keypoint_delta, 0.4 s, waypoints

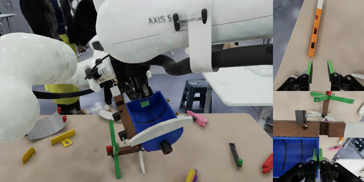R 15 263 479, 17 95 28, -30 -22 93, 5. L 6 461 778, 45 89 5, 34 -11 -93, 35. Camera 567, -1 44 90, 100 2 0

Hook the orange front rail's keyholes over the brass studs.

R500500500499499504502501495 L537562527502499505526486502
